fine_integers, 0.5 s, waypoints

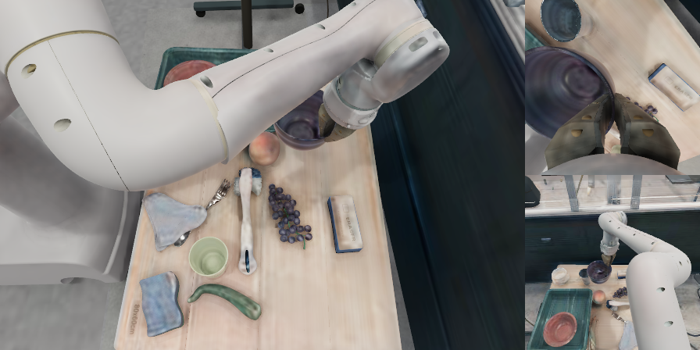R 713 -7 195, -11 12 -99, 65 -74 -16, 8. Camera 566 -383 768, 2 45 -89, 100 -3 1
71295,-704,19522,-27952,-10617,914,823

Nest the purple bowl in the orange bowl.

64123,13040,18903,-24377,-17597,1321,0
